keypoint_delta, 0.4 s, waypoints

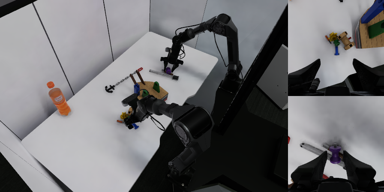R 159 908 945, -19 98 -10, 98 19 -4, 44. L -36 830 516, -21 94 27, 79 0 62, 99. Camera 937, 0 78 62, 100 0 0

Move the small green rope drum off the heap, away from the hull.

R500502498504500500495499501 L500500500
